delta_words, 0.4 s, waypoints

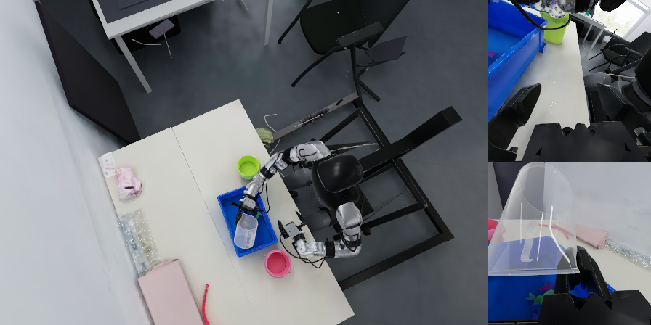R -27 1292 124, -39 0 -92, -88 -27 38, 6. L 205 1345 155, -31 40 86, 84 -30 44, 83. Camera 1427, 0 95 30, 100 0 0

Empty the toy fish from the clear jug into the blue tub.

R right 1 up 1 tipaway 0 close 6 L right 0
